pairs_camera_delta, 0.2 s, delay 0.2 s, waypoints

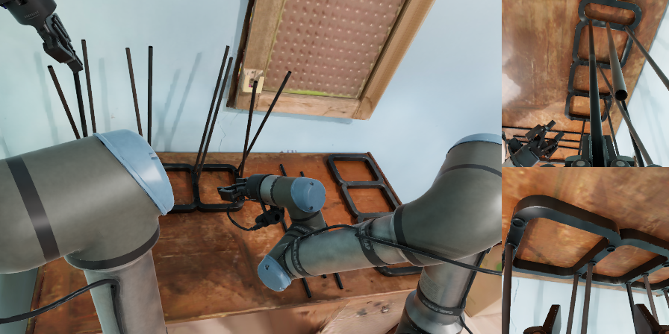R -62 55 1048, -65 0 76, -72 32 -61, 66. L -365 -214 754, 21 58 79, -35 -71 61, 12. Camera 920, 20 -69 -69

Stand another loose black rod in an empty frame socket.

R: position x=+137 y=+89 z=+30 rotation rx=-19.4 ry=+11.6 rz=-2.3 grip=-1 | L: position x=+0 y=+0 z=+0 rotation rx=-0.4 ry=-0.7 rz=+0.0 grip=-12
